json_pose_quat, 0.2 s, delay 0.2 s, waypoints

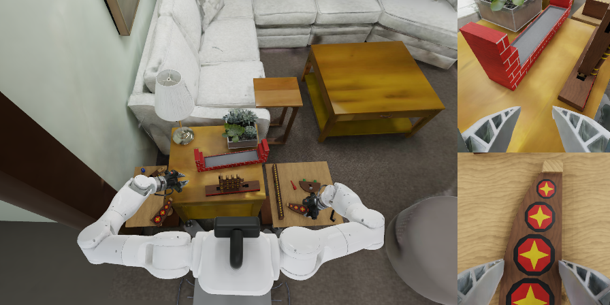R 299 -424 16, 3 26 -96, 99 -12 0, 58. L 439 265 152, 45 -58 -68, -79 -61 0, 34. Camera -98 8 1389, 50 1 -87, 0 -100 -1
{"right": {"position": [0.299, -0.424, 0.016], "rotation": [0.089, -0.743, -0.656, -0.101], "gripper": 0.058}, "left": {"position": [0.439, 0.265, 0.152], "rotation": [0.177, 0.824, -0.402, 0.358], "gripper": 0.034}}

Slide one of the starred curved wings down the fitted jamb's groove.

{"right": {"position": [0.298, -0.423, 0.036], "rotation": [0.096, -0.744, -0.654, -0.101], "gripper": 0.016}, "left": {"rotation": [0.177, 0.827, -0.395, 0.359], "gripper": 0.035}}
